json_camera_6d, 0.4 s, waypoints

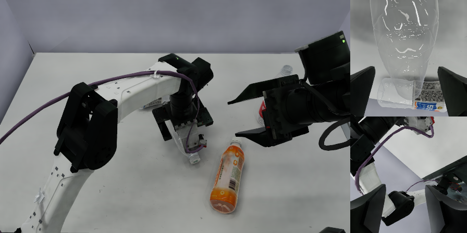R 125 1 511, -43 10 90, 23 97 1, 56. L 11 10 829, 6 57 82, -93 32 -16, 91. Camera 709, 0 -63 -78
{"right": {"position": [0.125, 0.001, 0.511], "rotation": [0.872, -0.206, 0.445, 0.227, 0.974, 0.006], "gripper": 0.056}, "left": {"position": [0.011, 0.010, 0.829], "rotation": [0.354, 0.758, -0.547, -0.933, 0.323, -0.157], "gripper": 0.091}}

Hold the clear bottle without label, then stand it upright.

{"right": {"position": [0.125, 0.001, 0.511], "rotation": [0.873, -0.204, 0.444, 0.225, 0.974, 0.005], "gripper": 0.057}, "left": {"position": [0.014, 0.024, 0.846], "rotation": [0.352, 0.754, -0.555, -0.934, 0.322, -0.154], "gripper": 0.091}}
